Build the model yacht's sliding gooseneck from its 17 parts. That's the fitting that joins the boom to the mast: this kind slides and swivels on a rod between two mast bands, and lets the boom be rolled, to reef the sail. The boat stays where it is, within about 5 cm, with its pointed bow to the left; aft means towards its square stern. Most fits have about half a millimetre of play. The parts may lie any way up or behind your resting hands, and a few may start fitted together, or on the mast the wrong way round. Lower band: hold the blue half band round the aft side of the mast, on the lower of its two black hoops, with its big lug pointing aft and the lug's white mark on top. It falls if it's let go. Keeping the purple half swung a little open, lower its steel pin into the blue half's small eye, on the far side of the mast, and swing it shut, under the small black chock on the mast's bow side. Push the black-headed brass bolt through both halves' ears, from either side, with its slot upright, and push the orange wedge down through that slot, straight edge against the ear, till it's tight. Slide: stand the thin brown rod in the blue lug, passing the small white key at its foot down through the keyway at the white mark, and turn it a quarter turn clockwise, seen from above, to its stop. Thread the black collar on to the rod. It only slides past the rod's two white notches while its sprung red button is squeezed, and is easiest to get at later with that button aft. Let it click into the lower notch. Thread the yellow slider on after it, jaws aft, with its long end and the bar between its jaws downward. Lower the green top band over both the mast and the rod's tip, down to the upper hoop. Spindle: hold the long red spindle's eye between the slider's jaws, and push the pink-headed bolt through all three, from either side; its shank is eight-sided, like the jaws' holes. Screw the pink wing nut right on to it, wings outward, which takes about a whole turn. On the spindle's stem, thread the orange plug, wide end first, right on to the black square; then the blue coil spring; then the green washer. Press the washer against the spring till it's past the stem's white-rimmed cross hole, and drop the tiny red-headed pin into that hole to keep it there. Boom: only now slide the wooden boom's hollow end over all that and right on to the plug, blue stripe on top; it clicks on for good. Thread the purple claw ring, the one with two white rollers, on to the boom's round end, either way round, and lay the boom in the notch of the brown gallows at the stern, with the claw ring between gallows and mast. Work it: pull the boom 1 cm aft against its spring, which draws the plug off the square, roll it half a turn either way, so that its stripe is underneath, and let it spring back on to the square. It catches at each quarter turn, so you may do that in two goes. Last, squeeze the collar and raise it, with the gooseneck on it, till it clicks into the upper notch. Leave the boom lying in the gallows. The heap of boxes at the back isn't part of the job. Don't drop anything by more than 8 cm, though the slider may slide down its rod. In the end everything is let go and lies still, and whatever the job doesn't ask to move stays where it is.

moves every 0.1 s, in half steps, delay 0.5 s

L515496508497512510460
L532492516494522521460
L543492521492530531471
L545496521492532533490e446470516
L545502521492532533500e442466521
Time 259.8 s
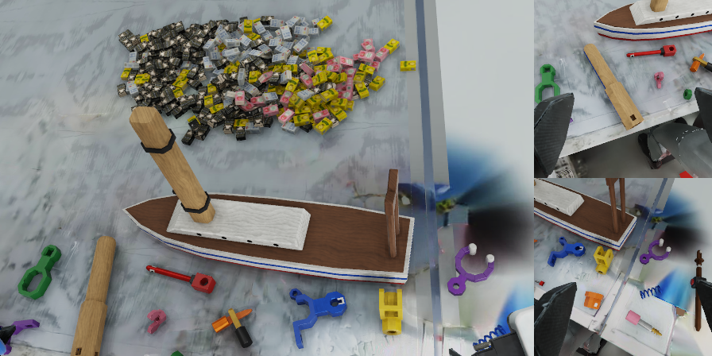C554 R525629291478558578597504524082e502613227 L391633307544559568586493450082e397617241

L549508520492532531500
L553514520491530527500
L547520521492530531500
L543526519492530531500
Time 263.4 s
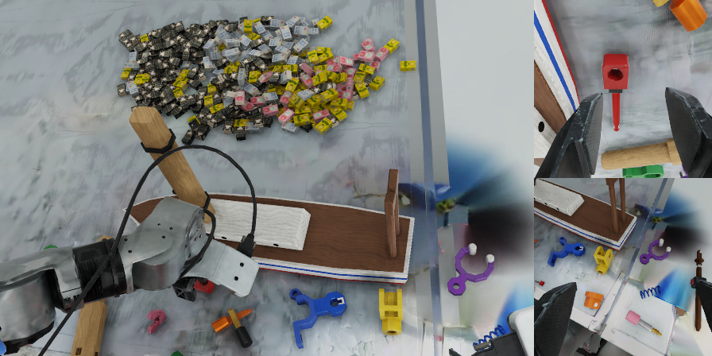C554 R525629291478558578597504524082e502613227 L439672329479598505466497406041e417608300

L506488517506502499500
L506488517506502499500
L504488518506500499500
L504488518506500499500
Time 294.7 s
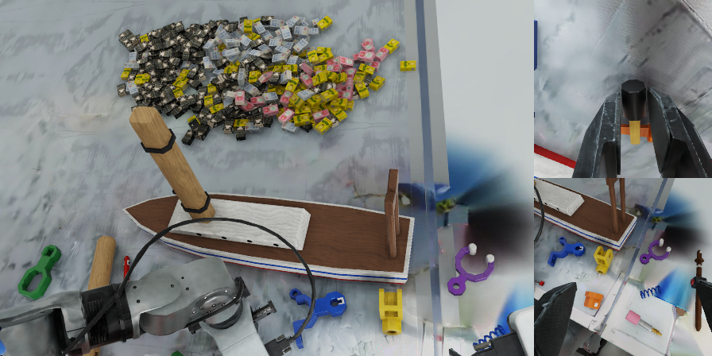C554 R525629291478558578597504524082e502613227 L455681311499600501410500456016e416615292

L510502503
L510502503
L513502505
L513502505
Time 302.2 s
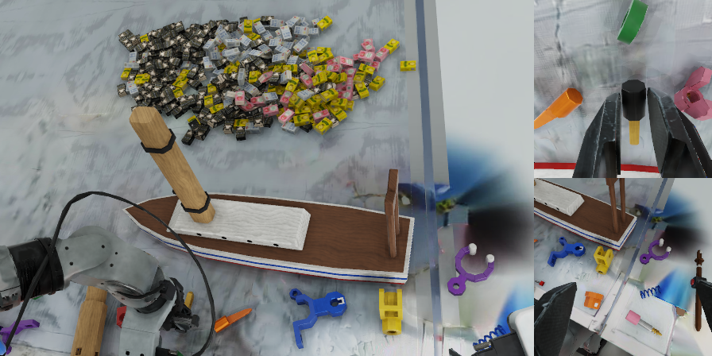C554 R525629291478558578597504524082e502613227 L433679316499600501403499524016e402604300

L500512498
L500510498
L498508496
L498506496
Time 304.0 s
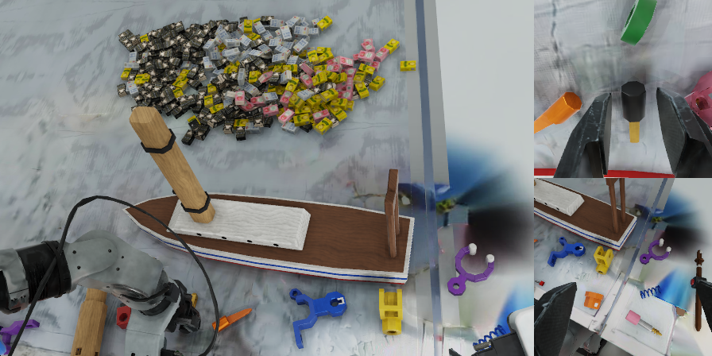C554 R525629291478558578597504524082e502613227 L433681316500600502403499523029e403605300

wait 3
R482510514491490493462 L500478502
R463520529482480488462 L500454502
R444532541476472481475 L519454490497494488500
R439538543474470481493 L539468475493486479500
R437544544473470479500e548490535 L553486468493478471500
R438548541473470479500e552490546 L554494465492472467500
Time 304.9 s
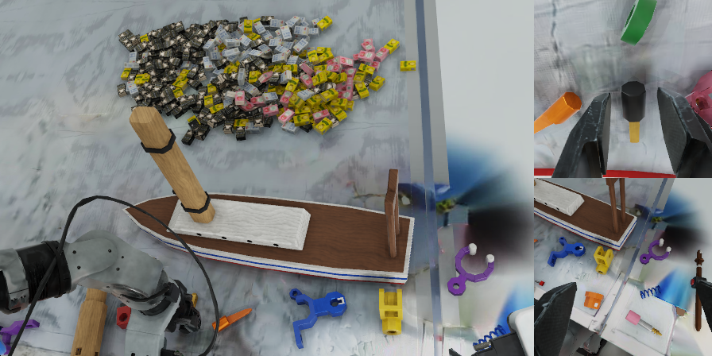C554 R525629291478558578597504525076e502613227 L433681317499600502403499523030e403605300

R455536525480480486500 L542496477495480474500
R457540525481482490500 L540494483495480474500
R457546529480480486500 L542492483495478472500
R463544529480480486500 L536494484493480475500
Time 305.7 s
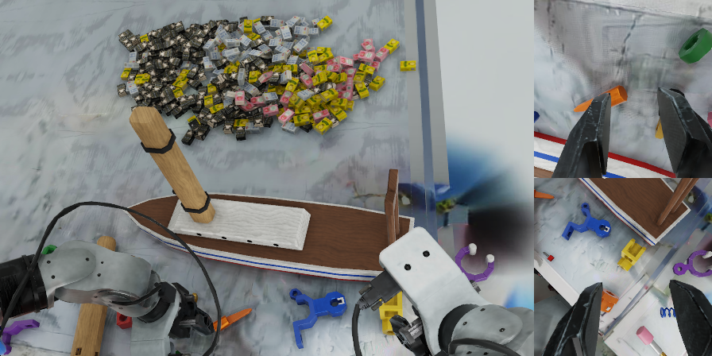C554 R508640304470580553584496554045e514611238 L441675311519598499402519506030e397606296

R463568525480482484500 L534484494495480476500
R461572529482480484500 L533484492495478474500
R476550519488484487500 L523488493496484482500
R478550519489486489500 L522486497496484482500
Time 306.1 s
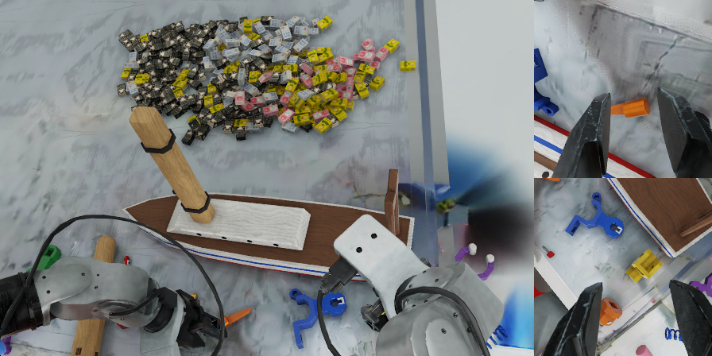C554 R500648309471587540576496565045e516612249 L447675308532595499405532493030e395608292

R475554525491486489500 L524486497496482480500
R466566534488482487500 L526484495493480477500
R479550523491486489500 L520486498496484482500
R493526511495492493500 L522480499495480478500
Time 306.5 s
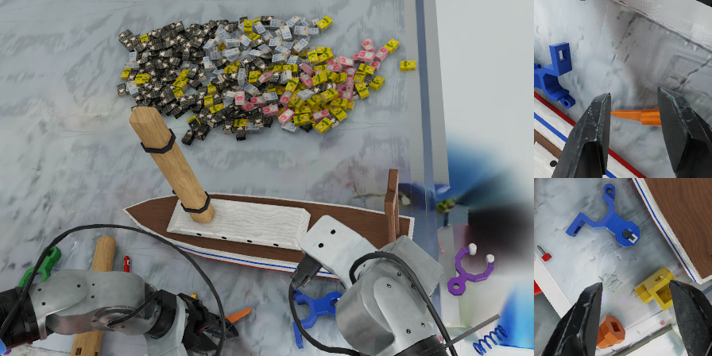C554 R493659313473593527568499573045e513614260 L451673308543590502411542481030e394610289

R501506506 L525476503495474472500
R497496510 L525472507494468466500
R497496510 L524468513494464464500
R497494510 L518466516494464466500
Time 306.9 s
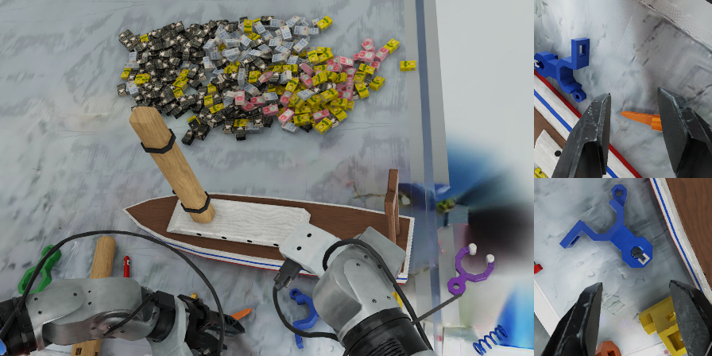C554 R488668317476595518562501578045e508615267 L454672308551586505418550472030e393611287

R497494510 L514464520494464466500
R497494510 L509464523494464466500
R497494510 L503466524494462466500
R497494510 L497466527494462468500
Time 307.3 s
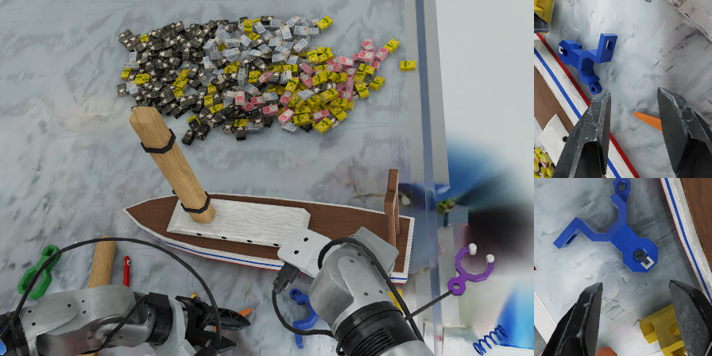C554 R488671316478596515561502579045e507615269 L457669309562578511431560459030e392612283

R497494510 L491466529494462468500
R499496508 L487464530494462468500
R498498504 L483466530495462470500
L475468531495460470500
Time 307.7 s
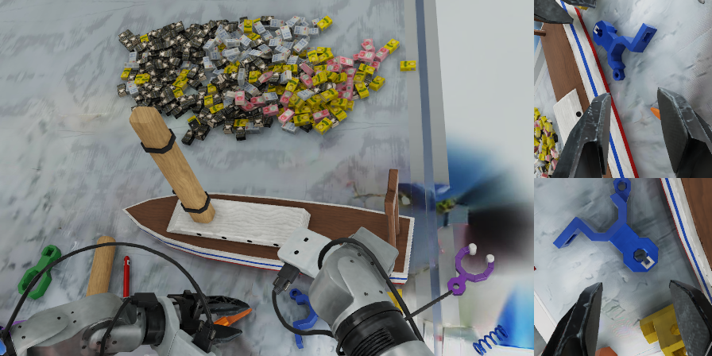C554 R488671316478596515561502579045e507615269 L459665312571566524454569445030e390614278

L470470532495460470500
L468470532495460470500
L466470532495460472500
L459474531493460473500
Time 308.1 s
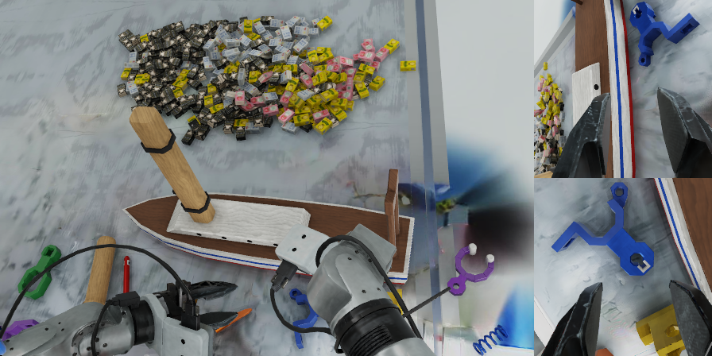C554 R488670318478596516560500580045e507614269 L457660317574555538480573435030e389614273

L453478530493460473500
L447480528493460473500e502506464
L445482529493460475500e504506463
L439486527493458477500
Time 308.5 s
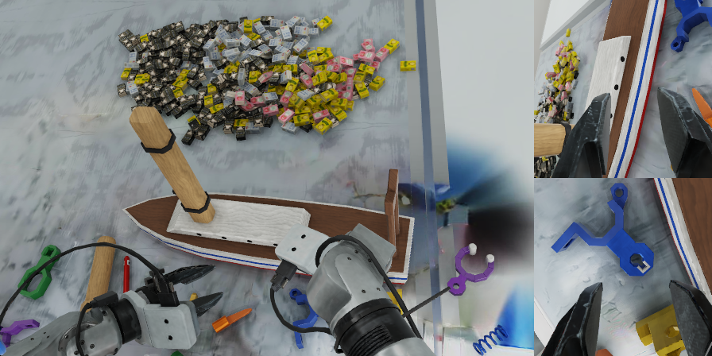C554 R488670318478596516560500580045e507614269 L451656323571545554507572431030e387615269

L435488526493458477500
L430494520491456477500
L428496519491458477500
L425500515489458479500
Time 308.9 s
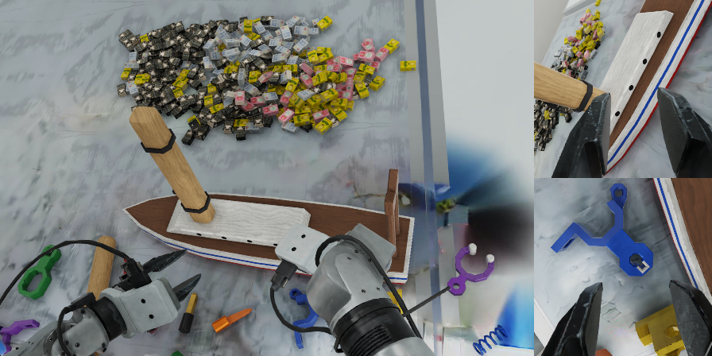C554 R488670318478596516560500580045e507614270 L443653329562539569533566433030e387615264

L423502513489458479500
L421506509487456479500
L420506505488456481500
L418512502488456481500
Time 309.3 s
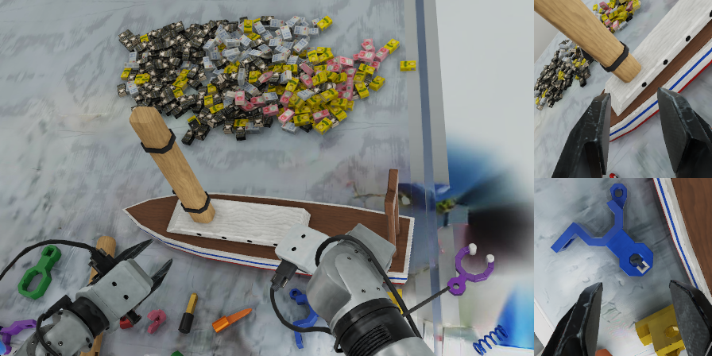C554 R488670318478596516560500580045e507614270 L431652333548534581557558442030e388615259

L419510499488458481500
L421512495488458481500
L416518488484458482500
L419520483484458482500
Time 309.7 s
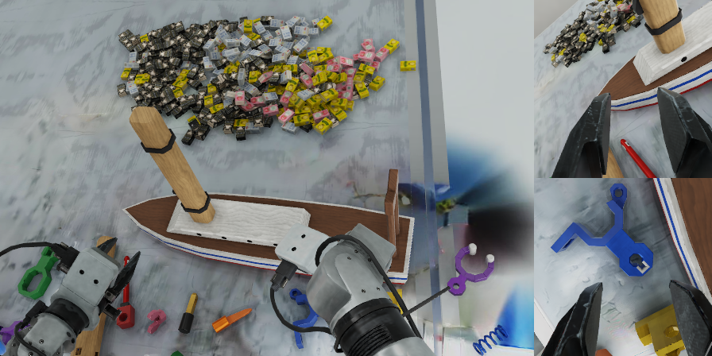C554 R488670318478596516560500580045e507614270 L418652336530535589576547456030e388616256

L421520481484458482500e514506480
L425520479484458482500e516506482
L425520477484458484500
L426520472482460484500
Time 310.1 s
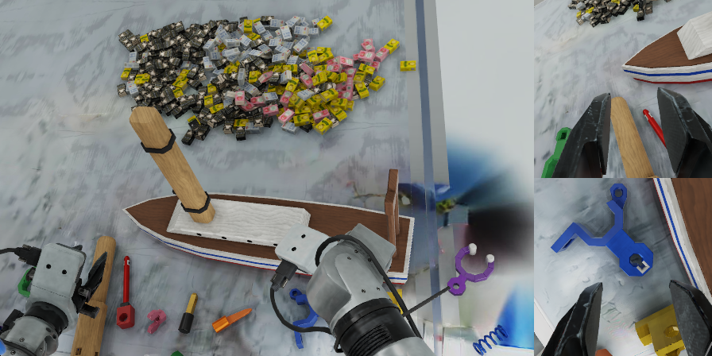C554 R488670318478596516560500580045e507614270 L405655337511539591589536474030e389616253

L432522468482460484500
L435522463480462482500
L437524461480462482500
L441522459480462482500
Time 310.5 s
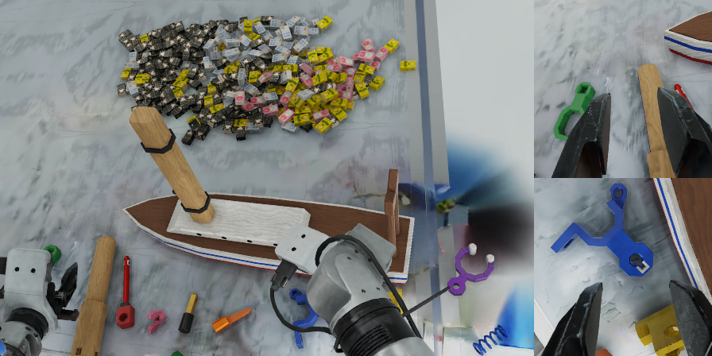C554 R488670318478596516560500580045e507614270 L392658334493548588597525495030e391617251

L445522458480462482500
L450522455478462480500
L454522455476462481500
L458522453475464479500
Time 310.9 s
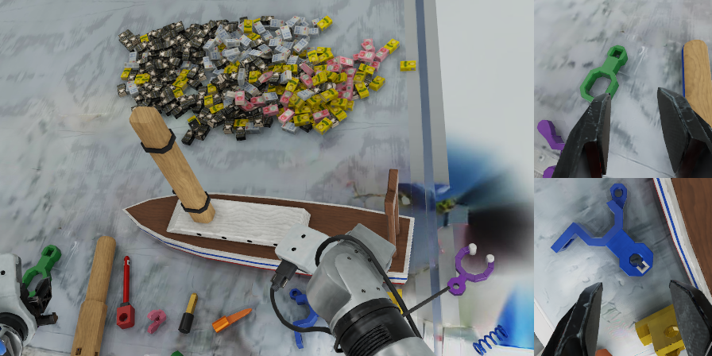C554 R488670318478596516560500580045e507614270 L380662330478558578598516516030e392617251

L464518452475466479500
L475512463482478486500
L480508466482478486500
L480506468482478488500
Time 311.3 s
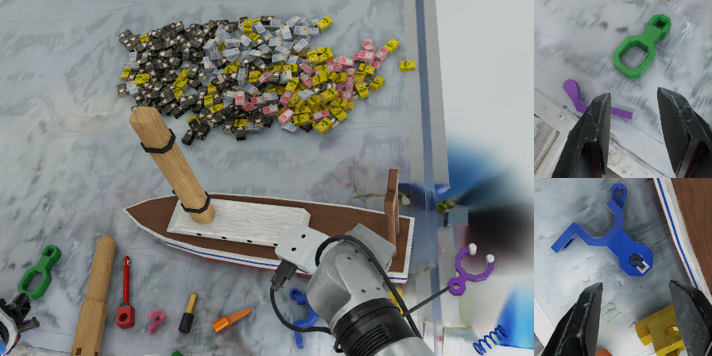C554 R488670318478596516560500580045e507614270 L371666324469569565593508536030e392617251

L480504470482480488500
L484502470482482486500
L487498473484482486500e500502520
L489498475484484486500e502504520
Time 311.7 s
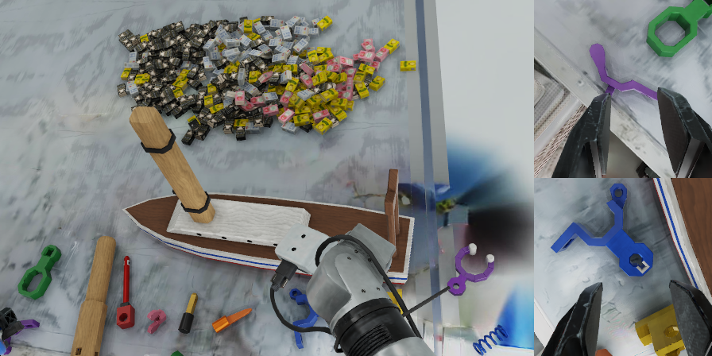C554 R488670318478596516560500580045e507614270 L366668318467580550586503551030e392618254

L489498477487488491500
L491498477487488489500
L492492483487488489500
L494490485486486486500
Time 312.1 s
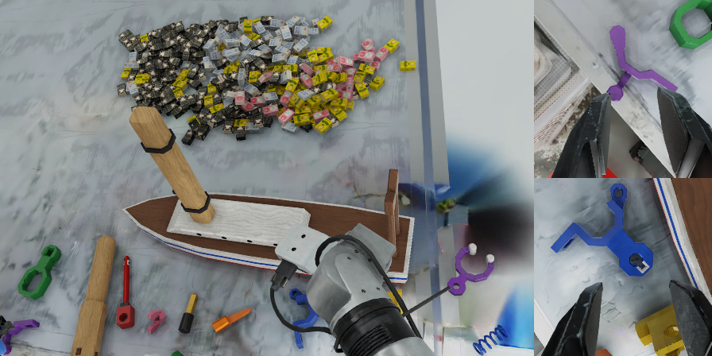C554 R488670318478596516560500580045e507614270 L364669315469587539579501561030e391618257

L492490483486488488500
L494494485491492491500
L494498487494498497500
L495498493
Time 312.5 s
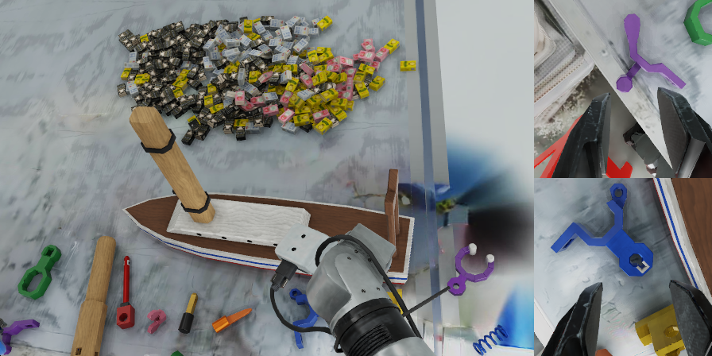C554 R488670318478596516560500580045e507614270 L363668313472591530573500568030e392619261

L495496495
L496496496
L496496496
L496496496
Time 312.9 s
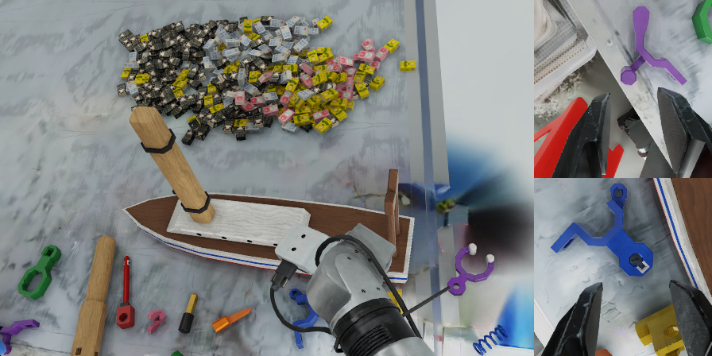C554 R488670318478596516560500580045e507614270 L363667312478595523568498573030e391618266

L496496496
L496496496
L496496498
hold
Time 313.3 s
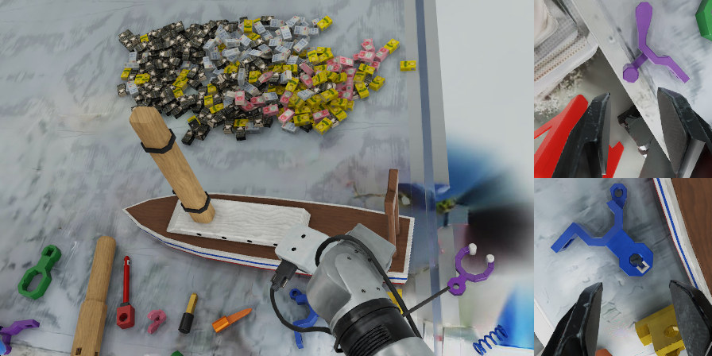C554 R488670318478596516560500580045e507614270 L363668311478595522568499573030e391618266

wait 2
R500504500
R500508502
R500512502
R500512502500502500500
R498512502
R498510502
R500512502
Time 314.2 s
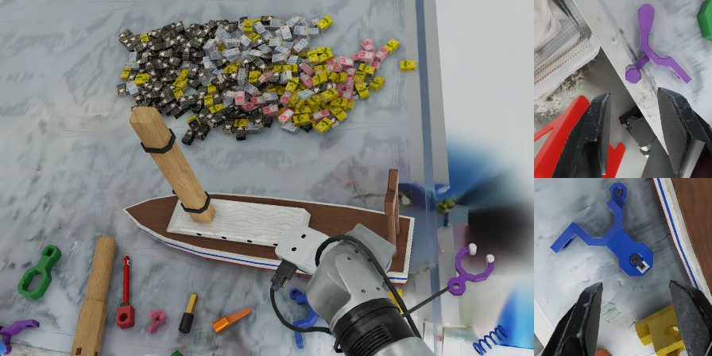C554 R488671318478596516560500580045e507615270 L363667311478595522569499573030e391618265

R500508502
R498510502
R496510502
R496512502
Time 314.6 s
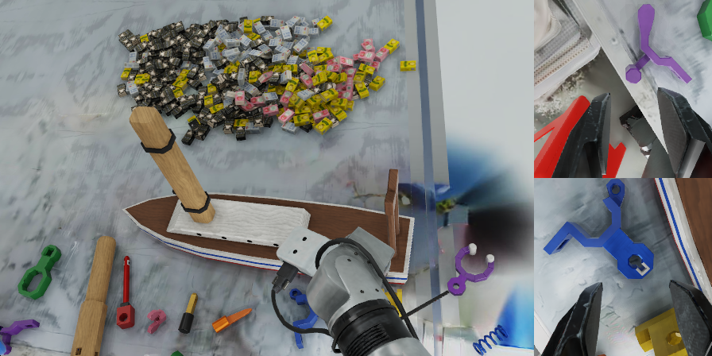C554 R488673318479596516561500579045e506615270 L363667311477595522569499573030e391618265

R496512502500502502500
R496512502
R496510502
R496510504
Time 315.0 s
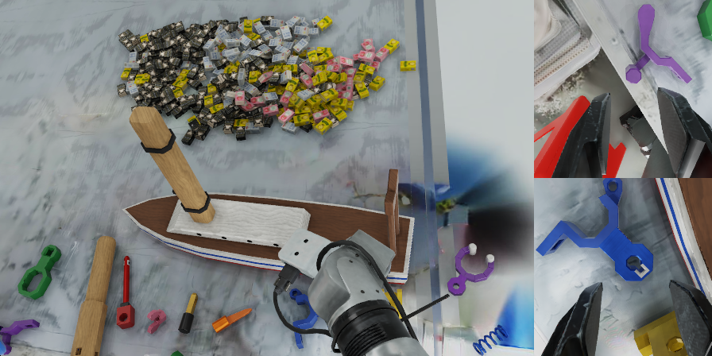C554 R488675318480596517561499579045e505615270 L363667311477595522569499573030e391618265

R496512502
R496512502
R496508500
R496508502
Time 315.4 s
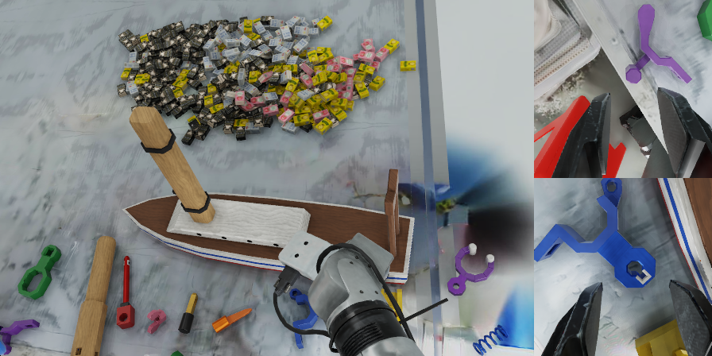C554 R488677319479596517562499579045e504615271 L363667311477595522569499573030e391618265

R496510502
R494512503
R494512501
R496508500
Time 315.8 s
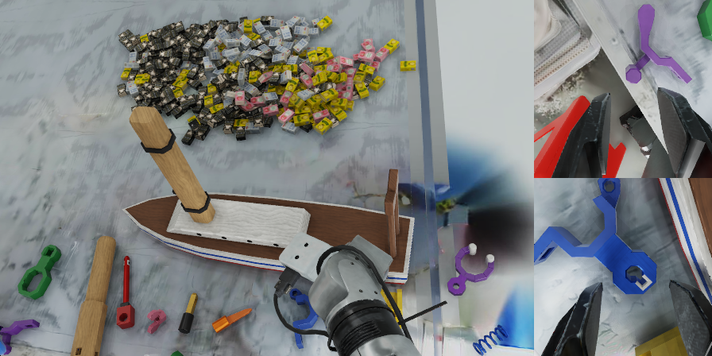C554 R487679319480596517562499579045e503615271 L363667311477595522569499573030e391618265

R496504500
hold
hold
hold
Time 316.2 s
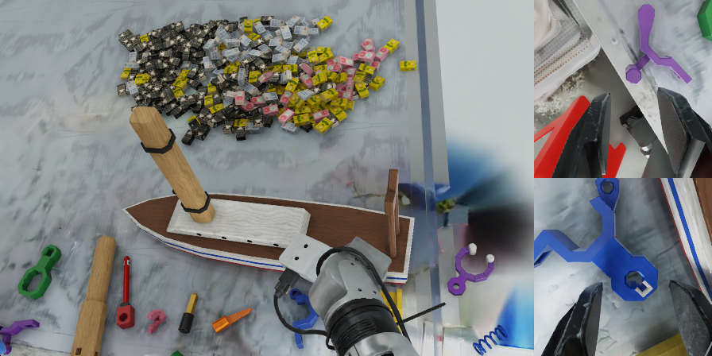C554 R487680319480596517562499579045e502615272 L363667311477595522569499573030e391618265

hold
R498500500500500500460
R500500500500500500460
R500500500500500500468
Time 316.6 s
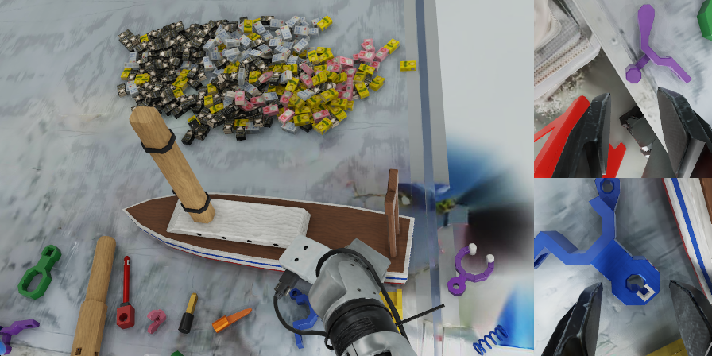C554 R487681319480596517562499579045e501615272 L363667311477595522569499573030e391618265

R500500500500500500470
R500500500500500500470
R500500500500500500470
hold
hold
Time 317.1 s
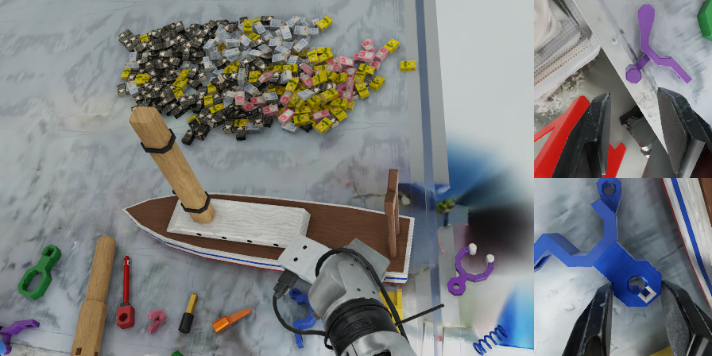C554 R486681320479596517562500579030e501615272 L363667311477595522569499573030e391618265

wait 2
L500504500500500500508
L500508500500500500508
L498512500500498502505
L496514500
L496514498
L500516498
L498514500
L498516498
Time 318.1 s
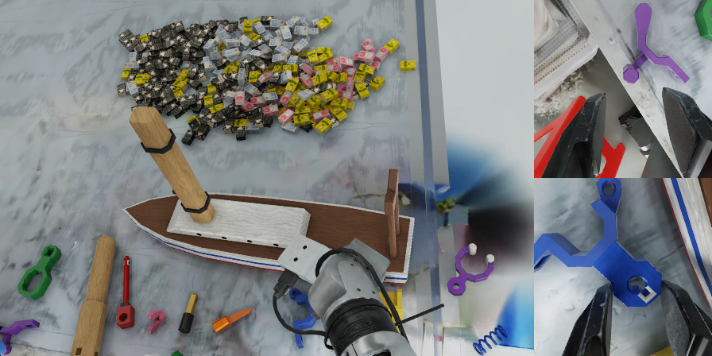C554 R486681320479596517562500579030e501615272 L363668311478595523569499572037e391618265

L498512498
L496510500
L496510500
L496512500
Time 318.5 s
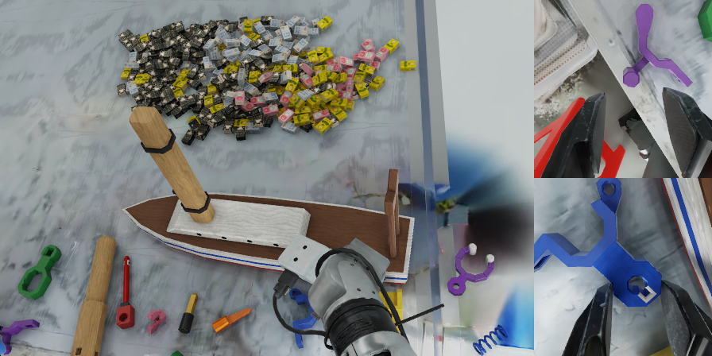C554 R486681320479596517562500579030e501615272 L363669312477595523569499573037e391618265

L494512501
L494512503
L494510503
L496510502
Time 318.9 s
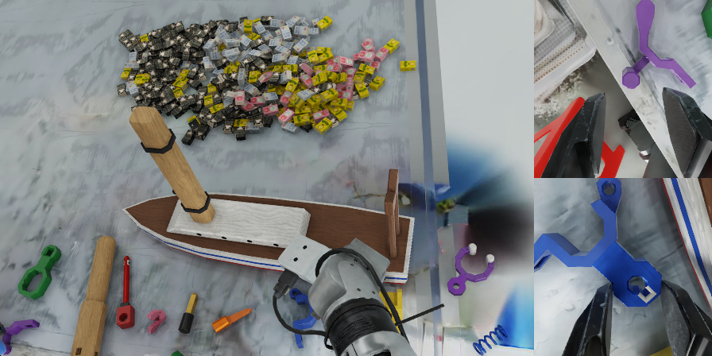C554 R486681320479596517562500579030e501615272 L363671312477595523569499573037e391618265

L494510503
L494512503
L492512503
L494510501
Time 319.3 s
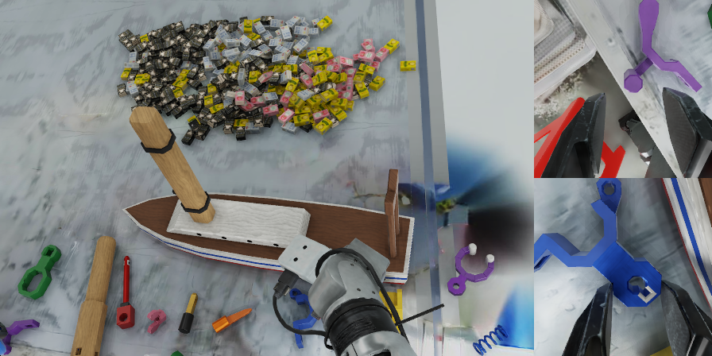C554 R486681320479596517562500579030e501615272 L363673312477595522569499573037e390618266

L494510503
L494510503
L494510503
L494512503
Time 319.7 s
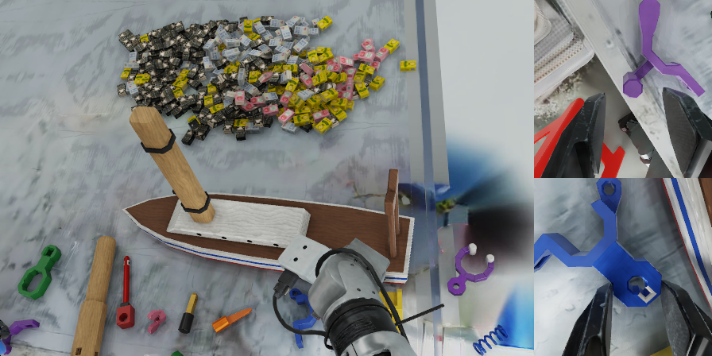C554 R486681320479596517562500579030e501615272 L362675312477595522569499573037e390617266

L494510503
L494506501
L496502498
hold
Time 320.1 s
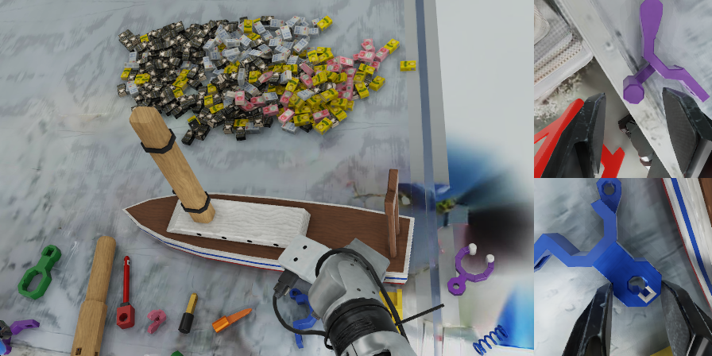C554 R486681320479596517562500579030e501615272 L362676313477595522568499573037e390617267

hold
hold
hold
hold
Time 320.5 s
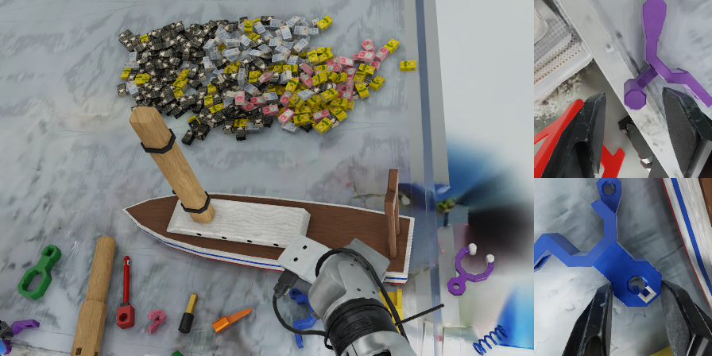C554 R486681320479596517562500579030e501615272 L361678313477595522568499573037e390617268

L498500500500500500463
L500500502500500500463
L500500502500500498476
L500502500500500500487
L500502498500500500487
L502502500500500500487
hold
